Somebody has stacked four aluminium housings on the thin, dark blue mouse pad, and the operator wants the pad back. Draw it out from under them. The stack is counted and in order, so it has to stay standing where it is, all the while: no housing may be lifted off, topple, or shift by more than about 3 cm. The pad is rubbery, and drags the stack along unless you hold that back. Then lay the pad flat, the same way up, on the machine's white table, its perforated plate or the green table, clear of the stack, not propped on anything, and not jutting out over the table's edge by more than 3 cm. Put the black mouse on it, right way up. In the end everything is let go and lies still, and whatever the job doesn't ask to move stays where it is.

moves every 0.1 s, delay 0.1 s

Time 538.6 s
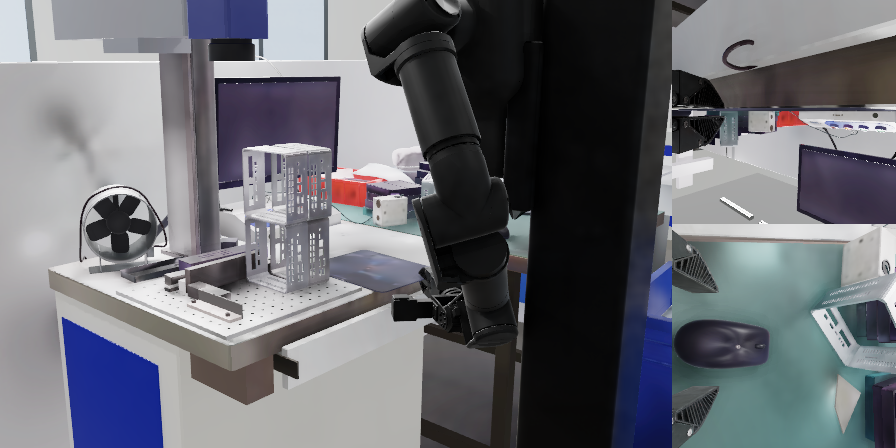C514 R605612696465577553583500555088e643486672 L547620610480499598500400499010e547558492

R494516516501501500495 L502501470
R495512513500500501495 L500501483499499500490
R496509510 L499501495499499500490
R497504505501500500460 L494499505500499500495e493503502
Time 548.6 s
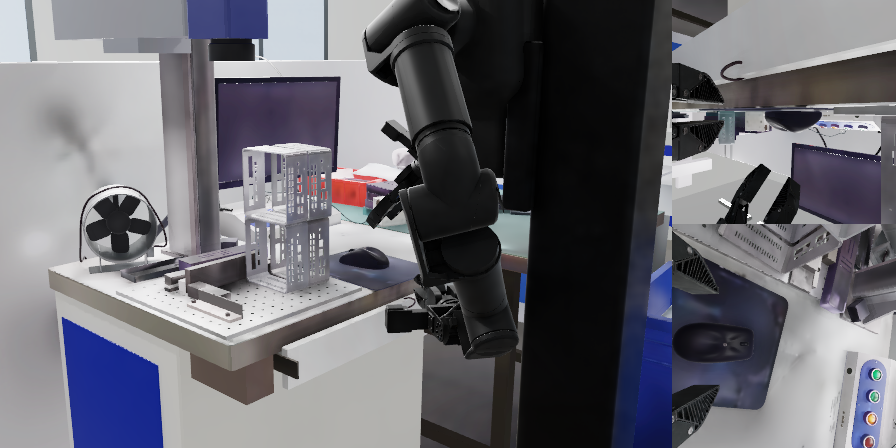C514 R522596628443576531547500588087e633555637 L542620595479500598500400500019e541554482

R501492500
R501491501
R501491501
R500493502e499504493
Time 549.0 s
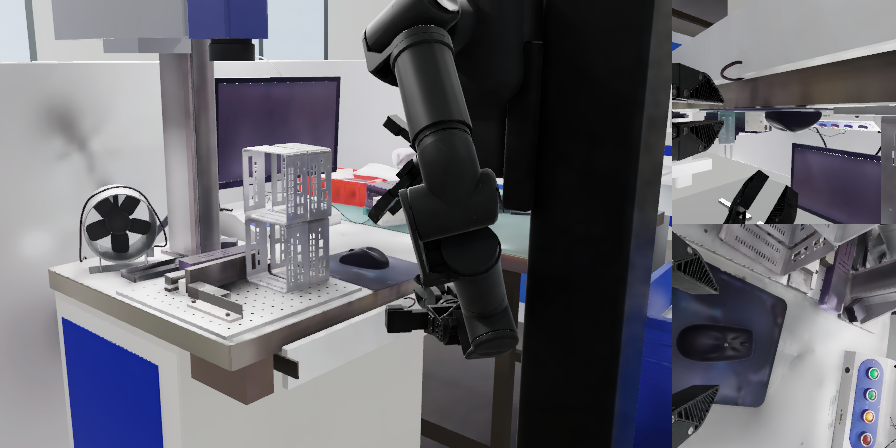C514 R523593627444577531548500588087e633555636 L542620595479500598500400500019e541554482

R499496502e499504493
R499498501
hold
hold
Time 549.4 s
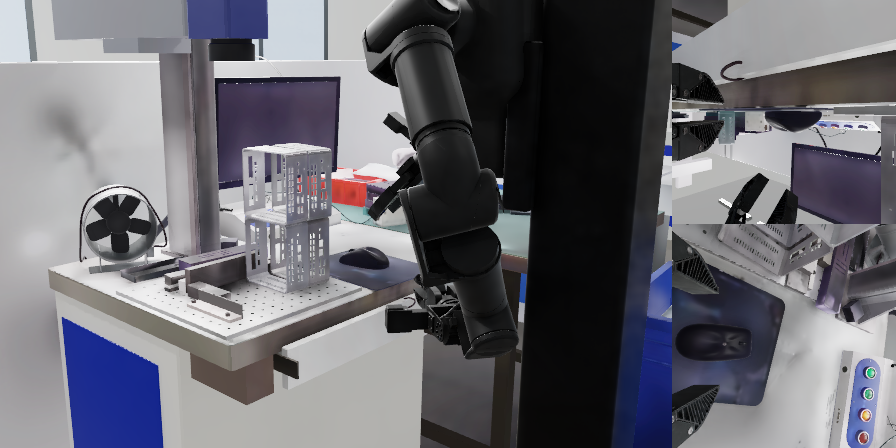C514 R522592627443577531548500588087e633556635 L542620595479500598500400500019e541554482

hold
hold
hold
hold
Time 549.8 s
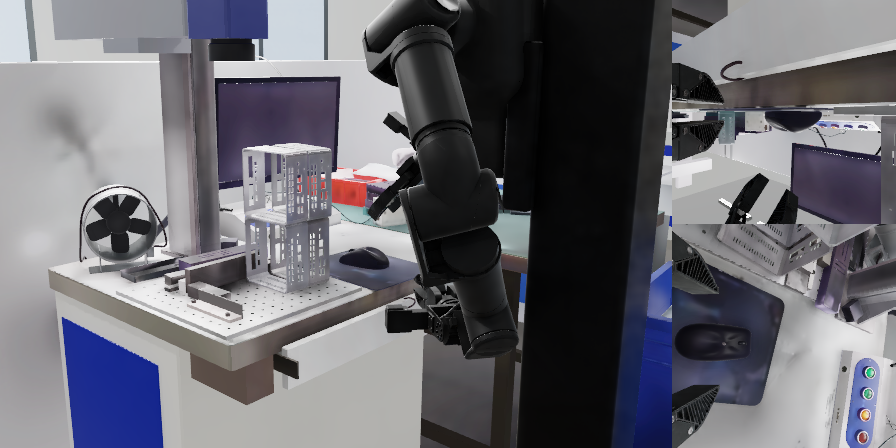C514 R522592627443576531548500588087e633556635 L542620595479500598500400500019e541554482

hold
hold
hold
hold
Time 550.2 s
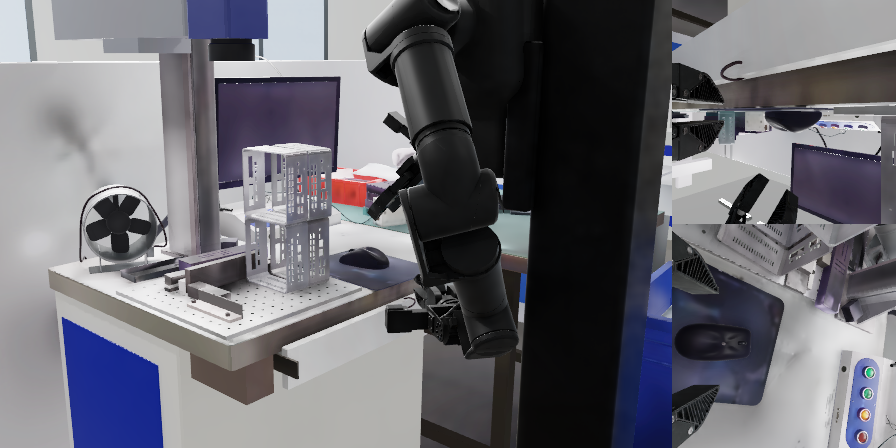C514 R522592628443576531548500588087e633556635 L542620595479500598500400500019e541554482

hold
hold
hold
hold
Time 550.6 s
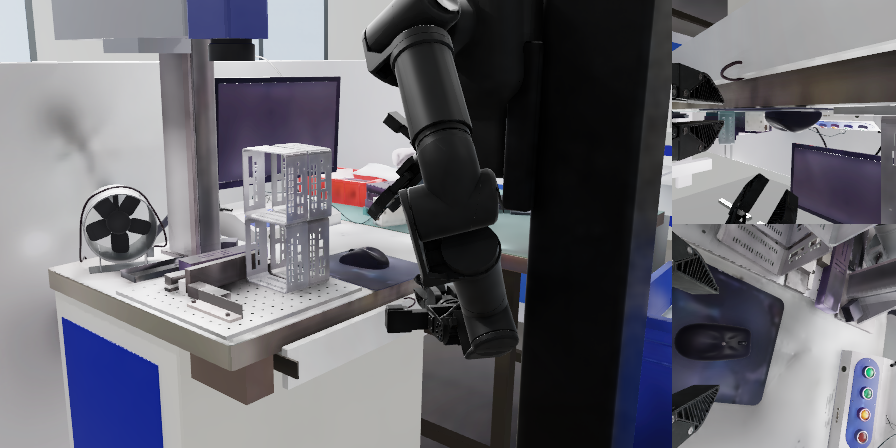C514 R522592628443576531548500588087e633556635 L542620595479500598500400500019e541554482

done
